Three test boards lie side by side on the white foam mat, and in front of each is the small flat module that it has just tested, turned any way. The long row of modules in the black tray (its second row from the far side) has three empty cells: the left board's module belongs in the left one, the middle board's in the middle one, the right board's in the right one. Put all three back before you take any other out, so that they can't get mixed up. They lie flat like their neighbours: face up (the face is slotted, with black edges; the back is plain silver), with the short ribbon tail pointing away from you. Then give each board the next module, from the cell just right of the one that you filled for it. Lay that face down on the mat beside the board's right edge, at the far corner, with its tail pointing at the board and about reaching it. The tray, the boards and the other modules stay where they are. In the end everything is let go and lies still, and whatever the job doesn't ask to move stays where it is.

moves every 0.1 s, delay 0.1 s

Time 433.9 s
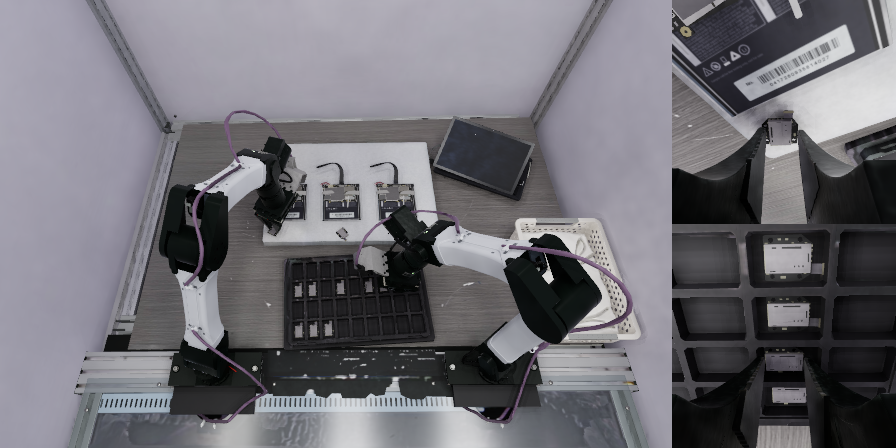C560 R532736343460592496493501600028 L456732383507599510589498454024

R500500501500500500505 L500501500500500500518
L500501499500500500515
hold
hold
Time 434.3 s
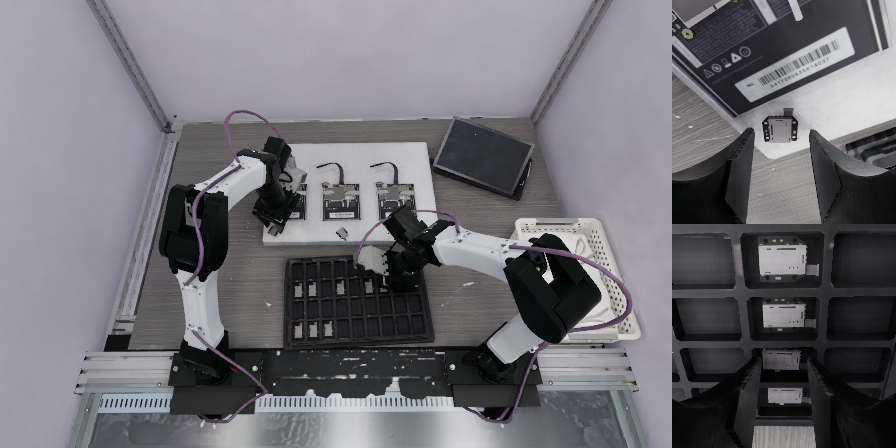C560 R532736344460592497493501600032 L456732383507599511589498454041

hold
hold
R498490502503500502500 L500486503504500499500
R496480505507500505500 L501473506508500498500
R494471507510500507500 L502464507511500497500
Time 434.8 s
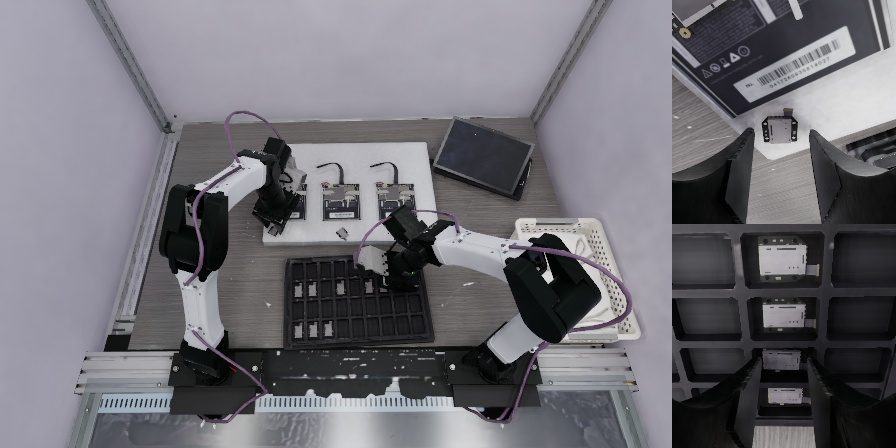C560 R532735344460591497493500600032 L456732383507599511589498454041

R493463509512500509500 L503456509513500496500
R494463509512500509500 L502463507511504497500
R496467507511500508500 L502475505507507498500
R496473507507501505500 L502487502503516501500
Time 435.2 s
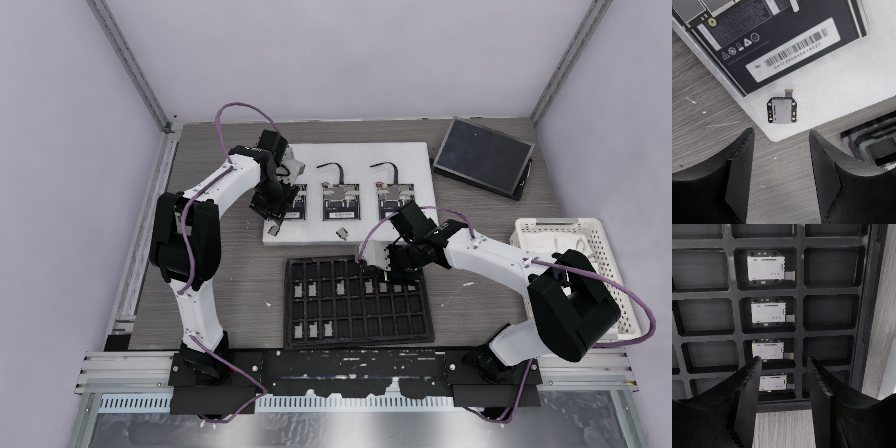C560 R530727346452588506494490599032 L456724385510598519588500453041

R494476507504503503500 L503491501502524502500
R490479511498509500500 L503491500501534502500
R487480515494516499500 L505491498500541502500
R485487519488526496500 L507492497500547502500
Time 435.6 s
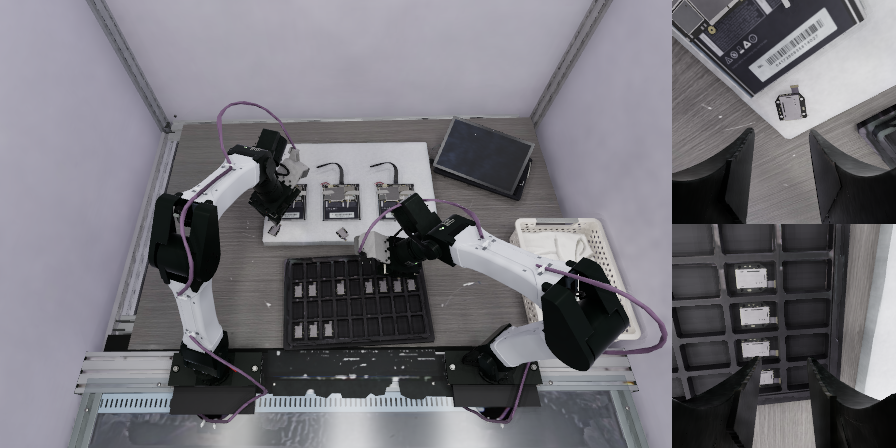C560 R527719350449586510498486599032 L455723385511598518578503437041

R486495519484534494500 L509492497500550501500
R486500517482541493500 L509492497501552500500
R487502516481546492500 L508492497501552499500
R488503516482549492500 L507492496502553498500
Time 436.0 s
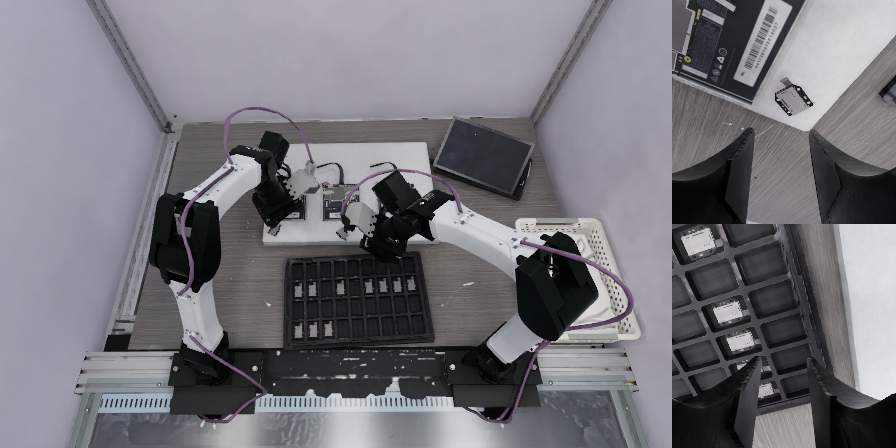C560 R521717358456589512526500596032 L455723384514598512544504410041

R488503517483551493500 L507492494502553497500
R489503517484552493500 L506493492502552496500
R489502516486553493500 L504493490501552496500
R489502516488553493500 L503496488500546495500
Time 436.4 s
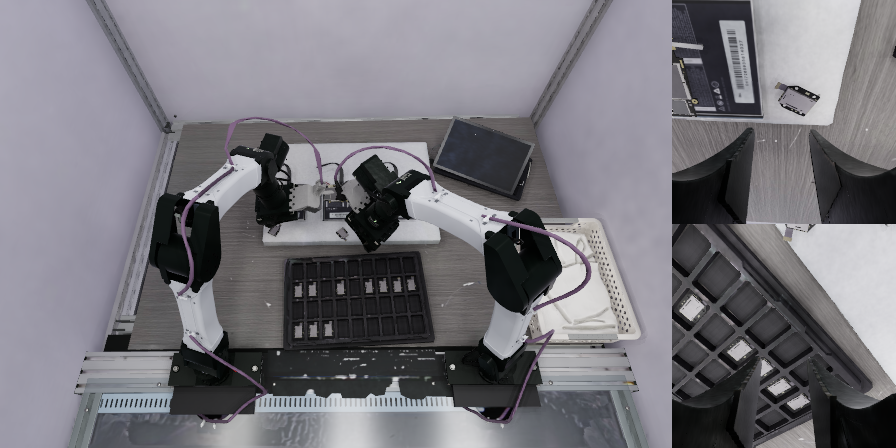C560 R515718365467593514567513573032 L456724385519598505498506400041

R490502515489554493500 L502497489499541494500
R490502514491554493500 L501502488497531495500
R490502514492554493500 L502505488496523496500
R491502514495554493500 L503507488494515496500
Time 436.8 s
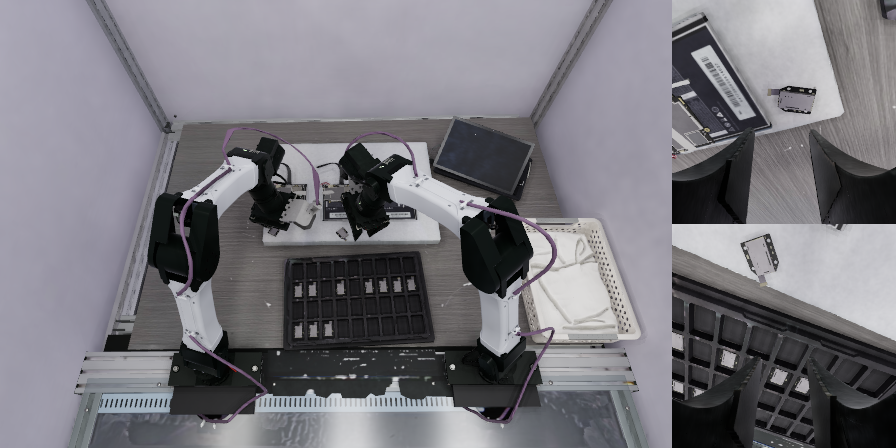C560 R510719371478596516594516532032 L455725384521598499463507407041

R491502514496554493500 L503510487493509497500
R491502514498555493500 L502508488493505497500
R491502514500555493500 L502507488493503498500
R492503513502555492500 L502504489494501498500
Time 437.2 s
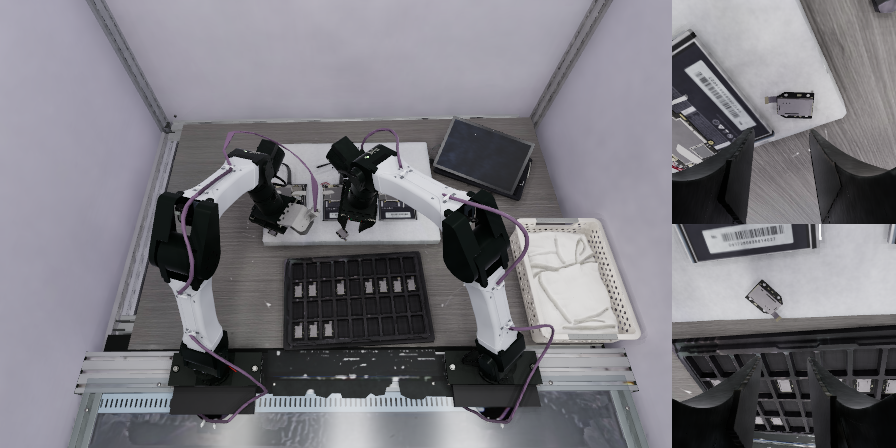C560 R505719377490598519598513482032 L456727384521598496454506411041

R493503512503554492500 L501503489494501497500
R496508509503547491500 L501503489494501497500
R500512507503541490500 L501503489494501497500
R506519502501530489500 L501503490494500498500
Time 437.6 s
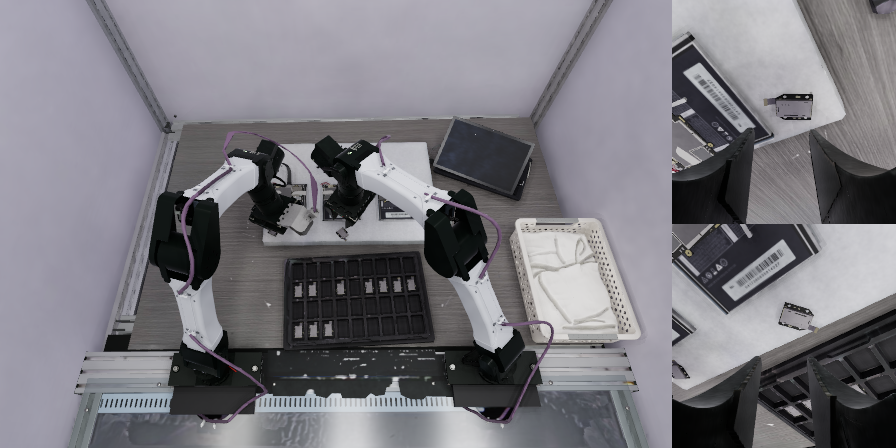C560 R500720382502598520579511440032 L456727383522597495454506412041

R509522499500521489500 L501502492496500499500
R511519497500513489500 L501501495
R510514497501507491500 L501499498
R508506498502504492500
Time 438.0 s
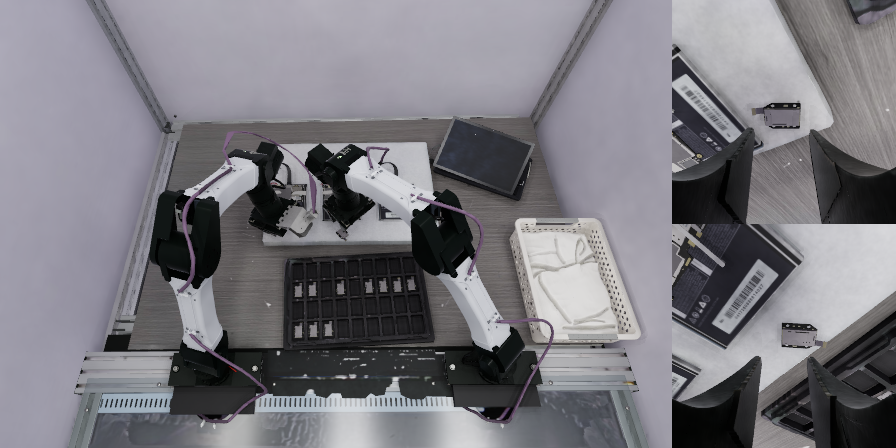C560 R500727383512598516565504424032 L456728381524597490454502411041

R507501498503502494500
R507501498502501494500
R507501498502500494500
R507501498502500494500
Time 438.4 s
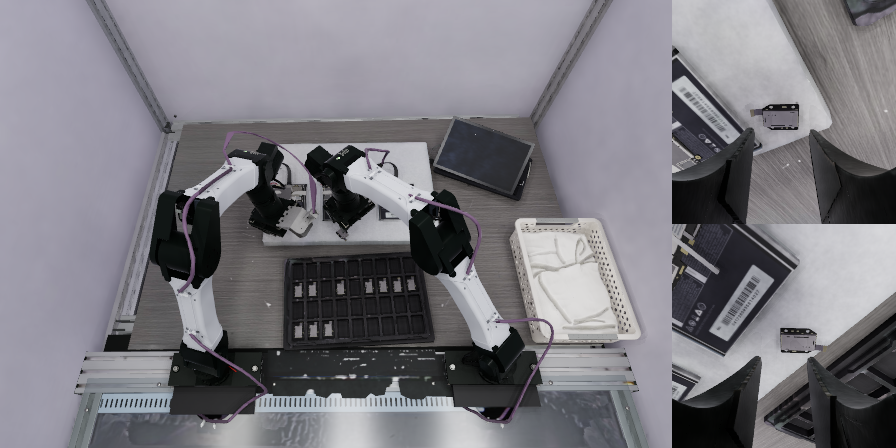C560 R500728383513598516564504423032 L456728381524597490454502411041

R507501498502500494500
R506501498502500494500 L500498501
R505501498501500496500 L500498501
R503501499 L500498501
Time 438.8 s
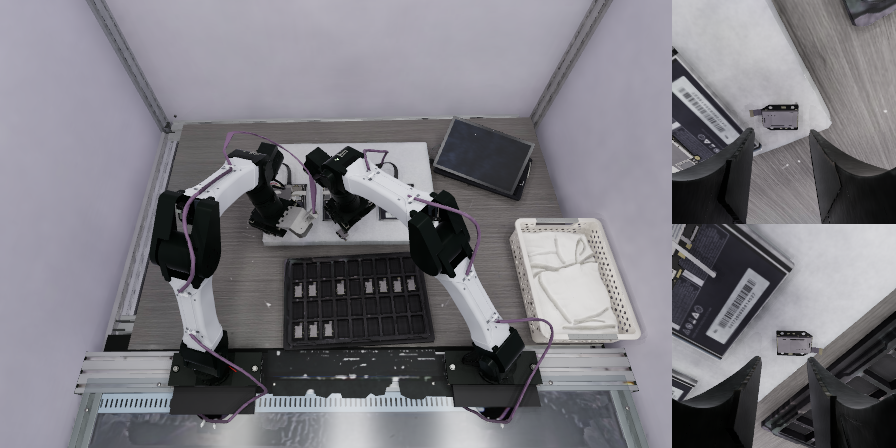C560 R501728382516597518564503423032 L456728381524597490454502411041

R502501500 L500498501
R501501500 L500498502
L499498502
L500498502
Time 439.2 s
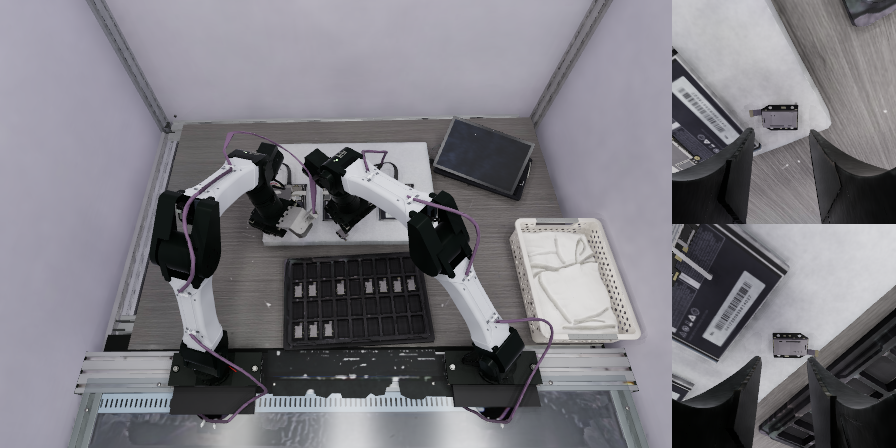C560 R502728382518597518564503423032 L456728381524597490454502411041

R500504500499498499509 L499502501499499500500
R500506499499497499509 L500506500
R500507499499497499506 L500507500498499501500
R500504499 L500510499497499501500
R500503500 L499513499496498501500
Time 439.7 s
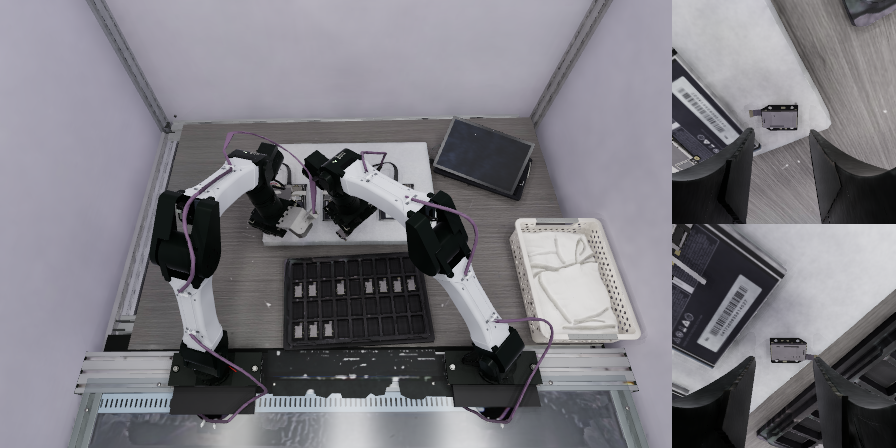C560 R502729382519597517564501423041 L456728381524597490454502411041

R500504500 L499513499496498501500
R500504500 L499515499496498501500
R500504499 L499514498496498501500
R501504499 L499512499496498501500
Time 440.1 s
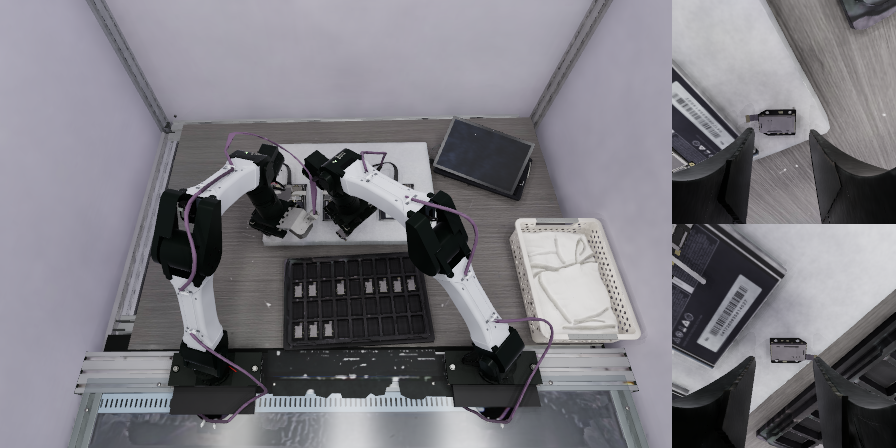C560 R502729382519597517564501423041 L456730380523597488454500411041

R501504498 L500511499497499501500
R500502499 L500510500497499501500
L500508500
R499498501 L500508500
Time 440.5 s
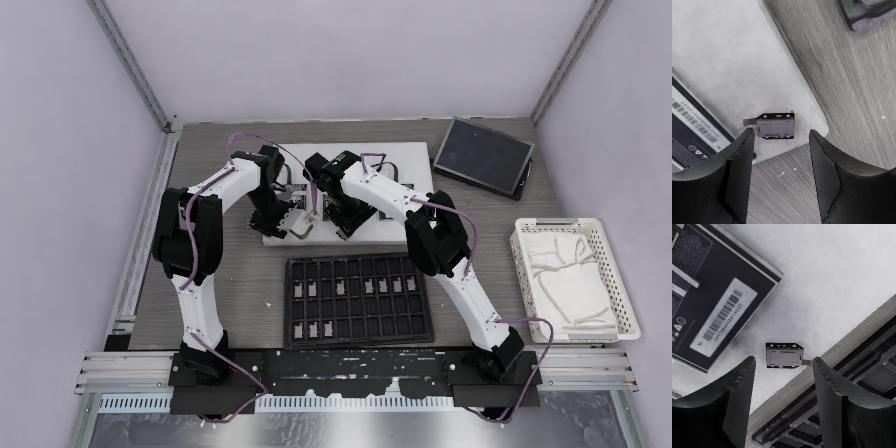C560 R502731381520597517565500424041 L456731380523596487454499411041

R499498500 L500508500
R500498500 L500506501
R500498500 L500503502
R500497500 L500503502
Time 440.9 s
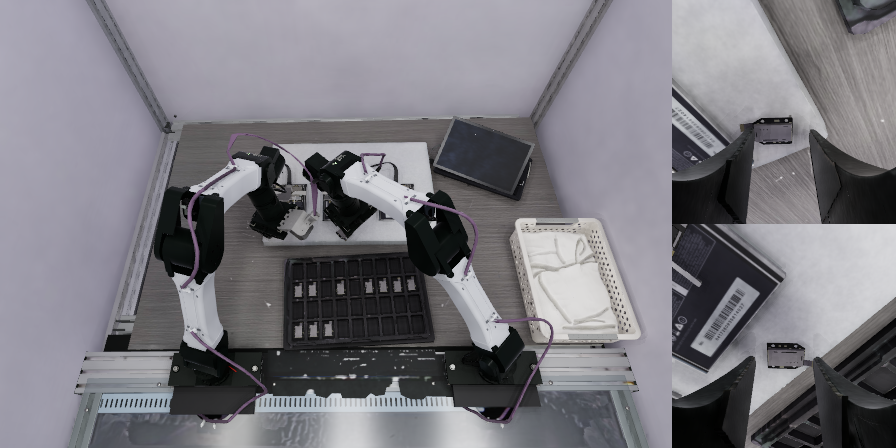C560 R502731381519597517566500425041 L456732380523596486455497411041

R500497500 L500503502
R500497500 L500503502
R499497500 L500503501
R499497500 L500503501
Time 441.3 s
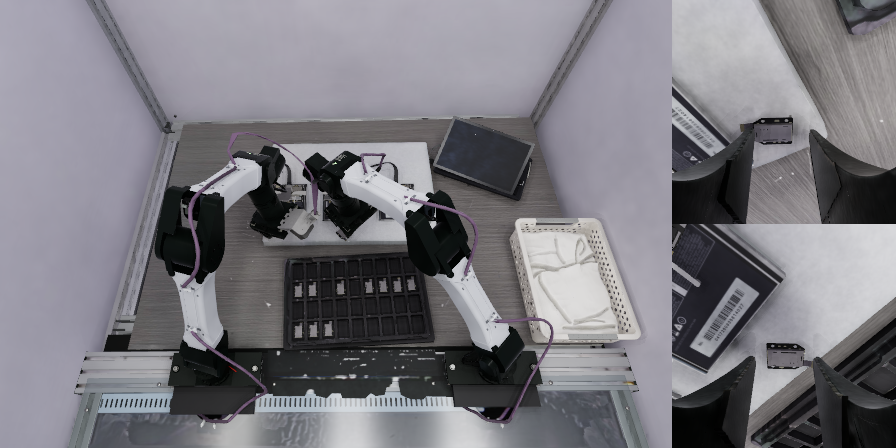C560 R502731381519597517566500425041 L456732380523596485455497411041

R499497500 L500503501
R499497501 L500503501
R499497501 L500503500
R499497501 L500503500
R499500500499500500500 L500502500
R500503500499500499500 L500502500
R500504500 L499503500
R500506500 L499502500
R500508499498500498500 L499503500
R500508499 L500503500
R500508499 L500503500
R500508499 L500503500
R500508499 L500503500
R501508499 L500503500
R502507498 L500503500
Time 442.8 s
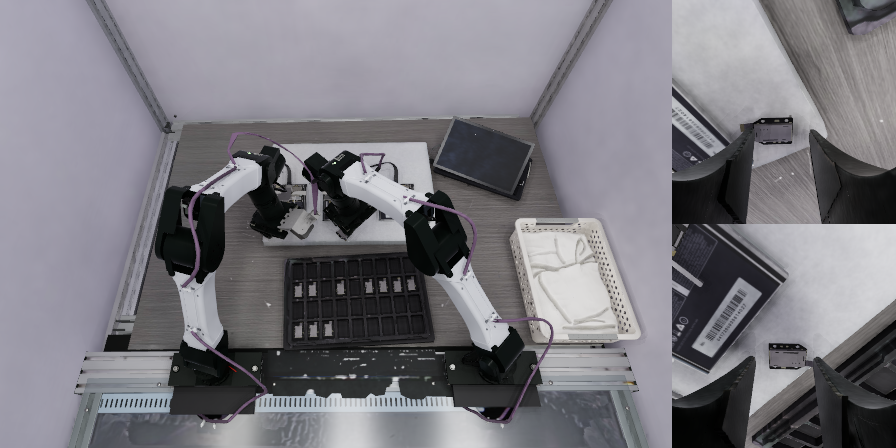C560 R502731382519597517566500425041 L456732380523596485455497411041

R502504498 L499503500
L499503500
R501502499 L499503500
L500502500
L500503500
L500503500
L500503500
L500503500
L500502500
L499502500
L499503500
R501501499500500500492 L499503500500500500492
R501501499500500500492 L500502500500500500492
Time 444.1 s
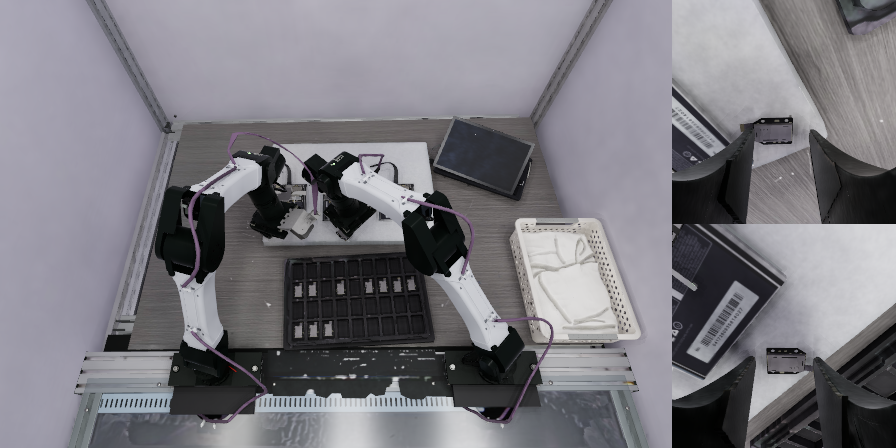C560 R502732382520597516566499425040 L456732380523596485455497411040

R501501499499500500484 L500502500500500500484
R501501499499500499484 L499502498500500501484
R502501499499500499484 L498502497499500501484
R501501499499500499487 L498502496499500501487
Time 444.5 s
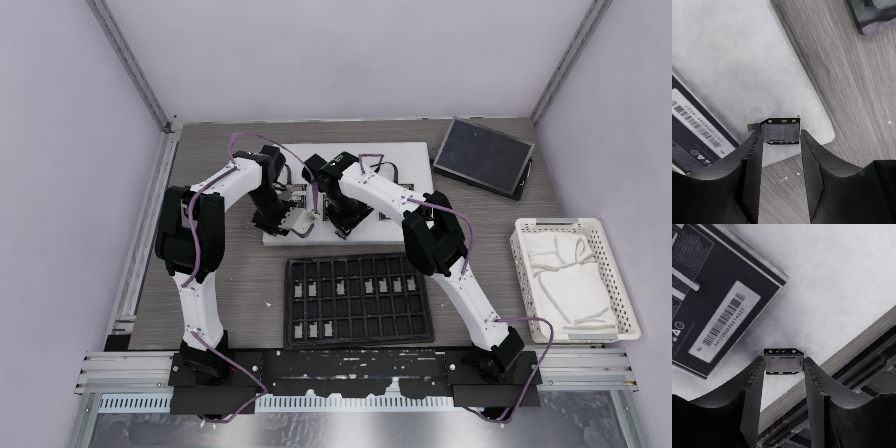C560 R502733382520597516566499425028 L456732381524596487455499411028

R502501499499500499492 L497502497499500501492
R501501499499500500492 L498502497499500501492
R499486501502500502492 L499490500503500500492
R497471503505500505490 L500477503507500499490
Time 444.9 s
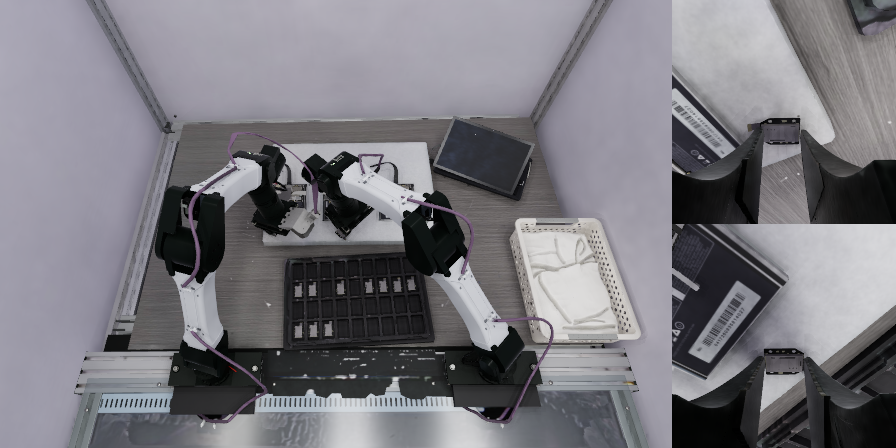C560 R502733382520597516566499425028 L456732381524596487455499411028

R497462504506500506490 L500468504510500498490
R496454504508500508490 L500460506512500497490
R497452505508498508490 L505457504512499497490
R497451507508496509490 L510456501511498496490
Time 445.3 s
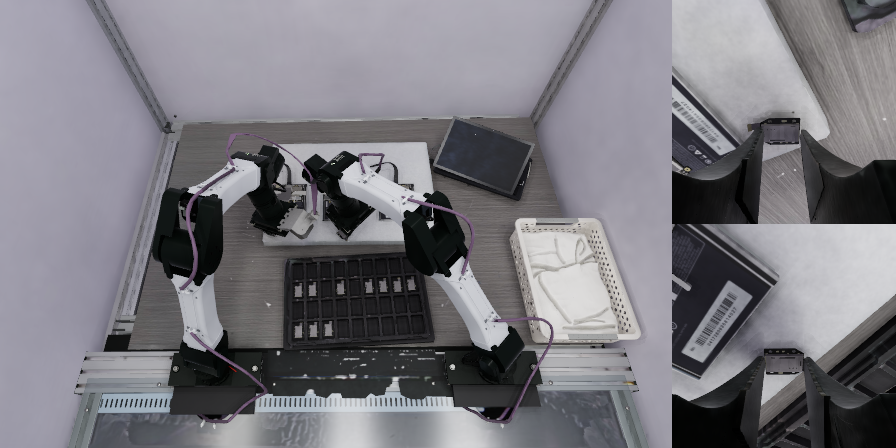C560 R502730381520597516566499425028 L456729381524597490455502410028

R503456505505488509490 L520460488510494495490
R508463504501481508490 L530464475509490494490
R513469504498470508490 L545468459509484490490
R513471507498463510490 L556470455510479486490
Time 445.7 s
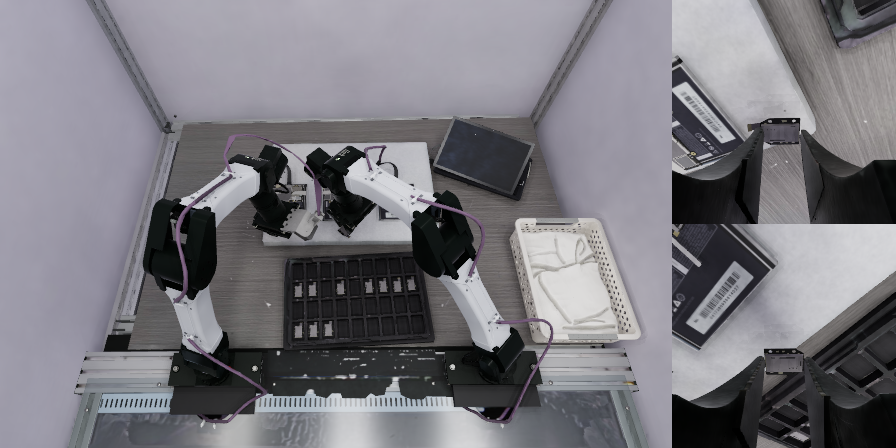C560 R505725379517597516576497435028 L462724372525597494461504408028

R513474506498456511490 L561474453509474481490
R510475505499452513490 L565476455507471477490
R506474505501449514490 L563481460504470475490
R505475505503447516490 L562483463501471474490
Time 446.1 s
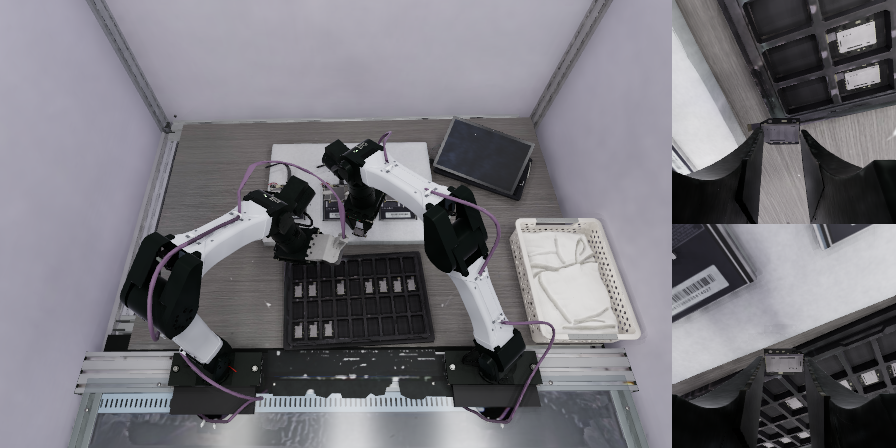C560 R512725378511599509593493464028 L475723355533595502478510403028

R504475505505446517490 L551490474499475478490
R505475506507446517490 L542495482497479482490
R504474507509447518490 L529500494498485488490
R505475508511447519490 L521503500498490492490
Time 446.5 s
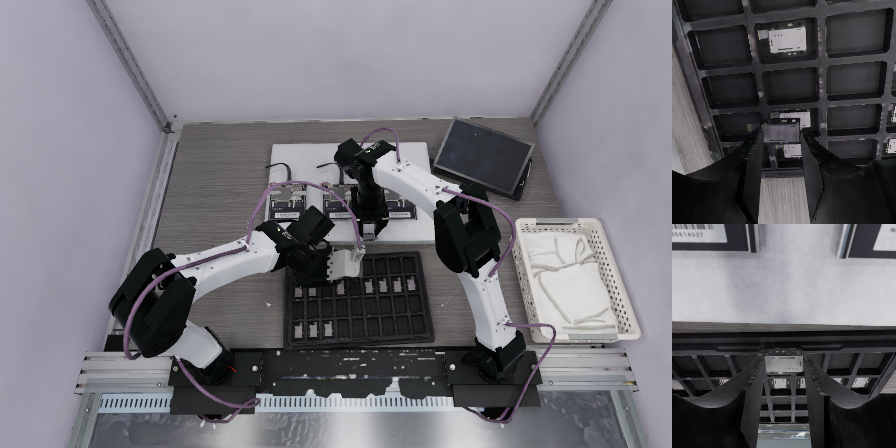C560 R517725375499600504599500512028 L486727343542591505500506400028

R505475508513447520490 L515503504499494495490
R505476507515447520490 L511502504500497496490
R504476507518448521490 L511495505502499495490
R504476507520448521490 L512489506504500494490
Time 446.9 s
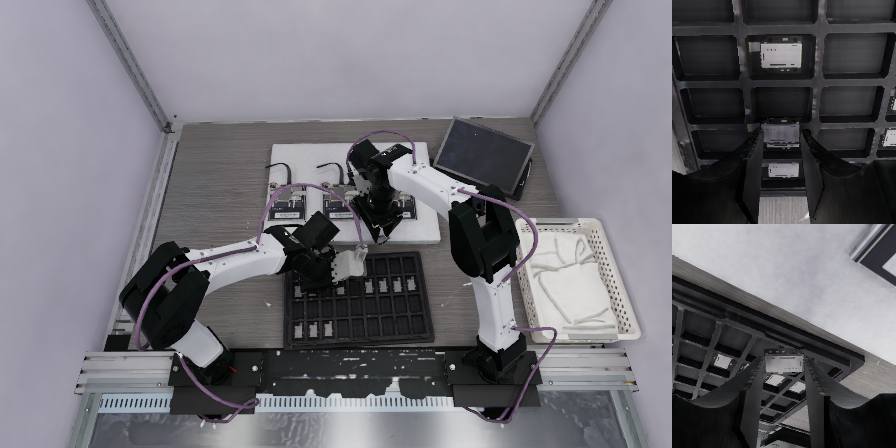C560 R523724372488599501582510556028 L488732342541591503507501400028

R503476508522448522490 L512487507504500494490
R503476510523449522490 L512487507504500494490
R503478510525449522490 L512487506504501494490
R503479508526450522490 L512487507504501494490
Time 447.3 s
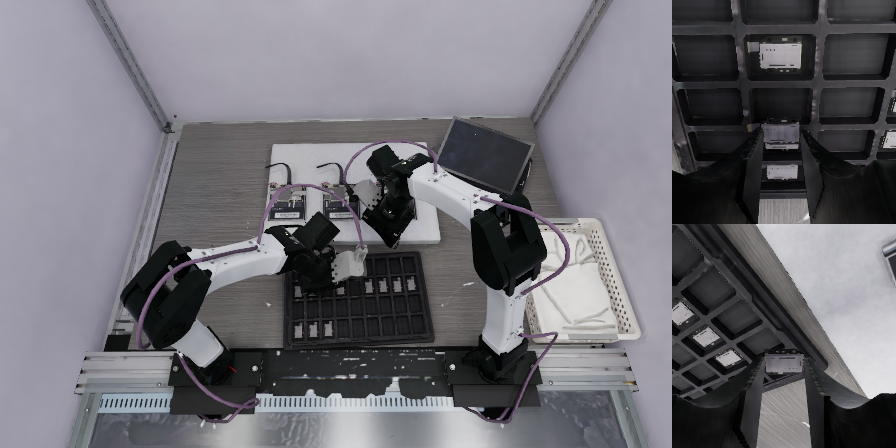C560 R530723368476597499547512587028 L488732342541591503507500400028

R501484508524454521490 L511487506504501494490
R499487509523459520490 L510487505504501494490
R494492511518468517490 L509488504503501495490
R492497510514476515490 L507489503502501496490
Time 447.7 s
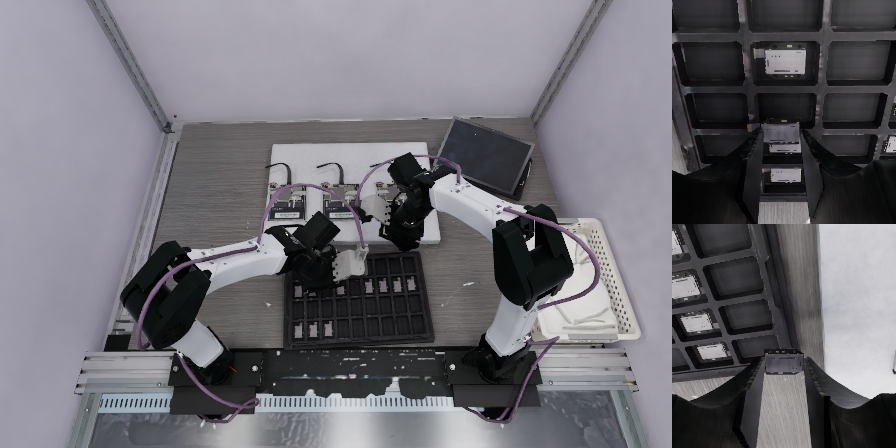C560 R536724366466594498508505600028 L489731343543590505507502400028

R488496511510484513490 L505493502
R487496511508490512490 L503496502
R486493511507495511490 L502497501
R487493510506497510490
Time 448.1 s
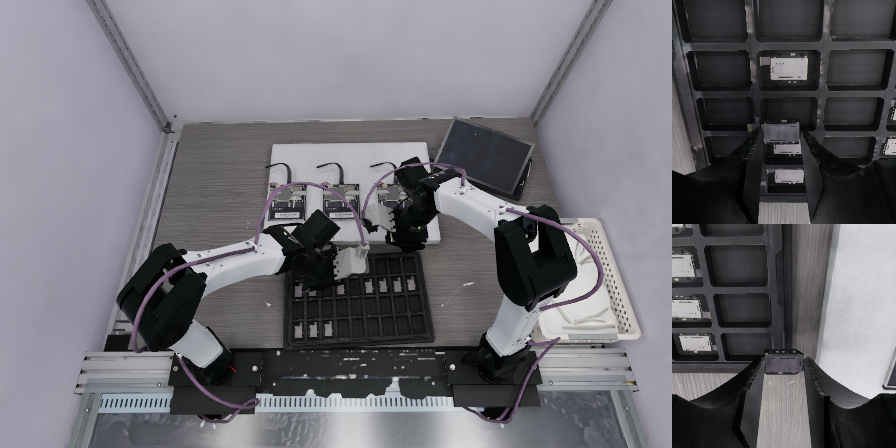C560 R537726366463593496493502600027 L490730343545589506507503400028

R488493509505498509490
R488493509505499509490
R488493509505499509490
R488493509505499509490
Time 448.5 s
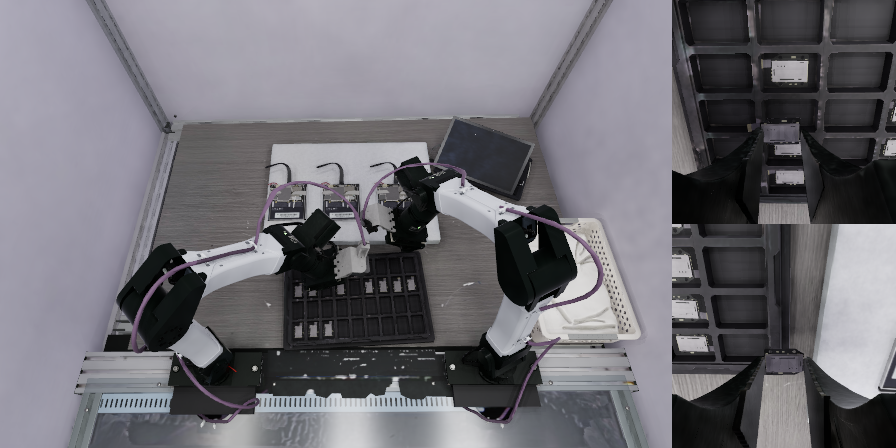C560 R536726366462592496492501600027 L491729343546589506507503400028

R490493508504499509490
R492493506504499507490
R494493505503499505490
R497493503503500502490
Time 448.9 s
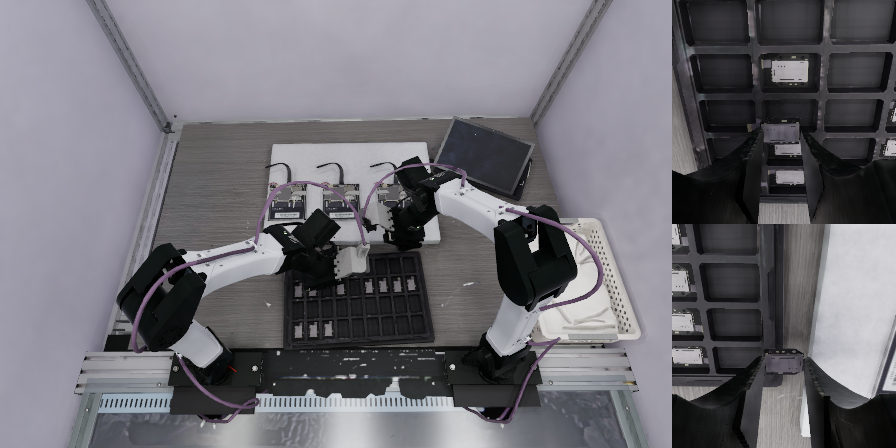C560 R534726367457590497491499600027 L491729343546589506507504400028

R499493502
R500494501
R502497501
hold
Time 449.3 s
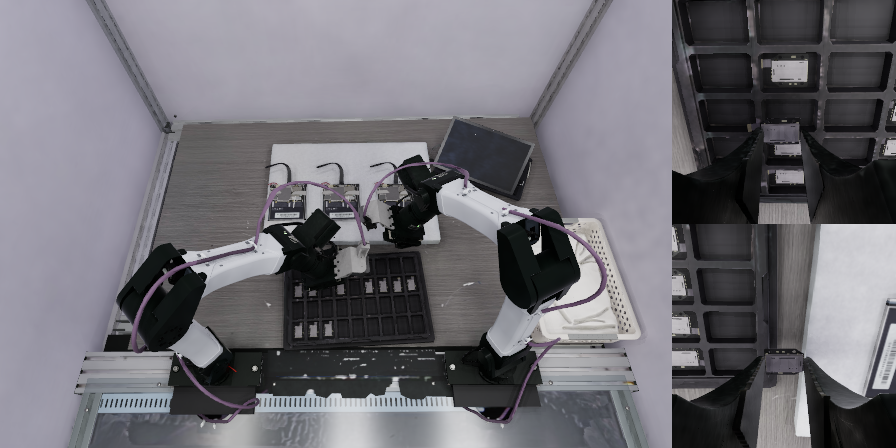C560 R533724368455589500491496599027 L491729343545589506507503400028

R502502499
R501502499
R501502499
R502502500
R502502500
R502502500
R502502500
R502502500
R502501499
R501501499 L503501500
L506502499
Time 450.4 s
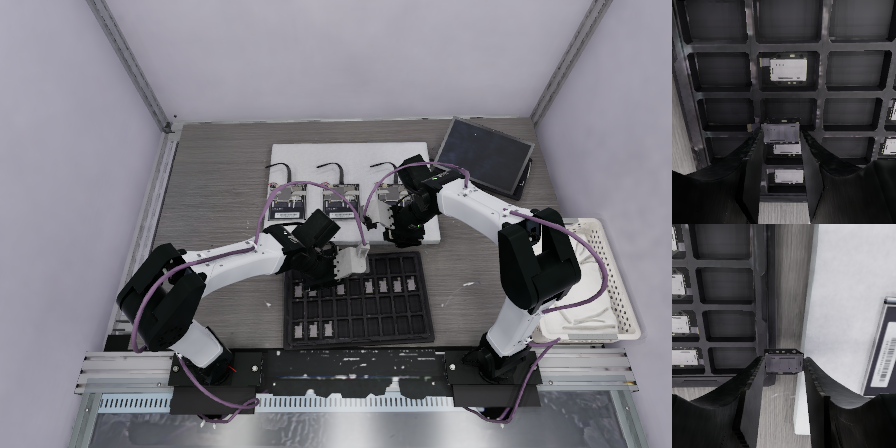C560 R533724368455589500491495599028 L491729343545589506507503400028

L508503499
L509504498500500501490
L506508498499499502490
L503512499498498503490
